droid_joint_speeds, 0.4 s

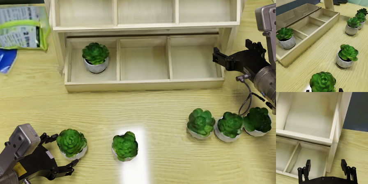R joints -7 18 -1 -126 26 62 -7, 460 -217 149, 80 15 -58, 17 -99 -2, 71. L joints 43 59 -7 -122 -28 18 -29, 292 190 58, 43 -63 -64, -83 -56 0, 70. Camera 117 36 832, 36 -4 -93, -11 -99 0

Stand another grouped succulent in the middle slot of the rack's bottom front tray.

[0.00, 0.00, 0.00, 0.00, 0.00, 0.00, 0.00, 0.00, -0.37, -0.09, 0.39, 0.12, 0.10, 0.06, 0.05, 0.06]
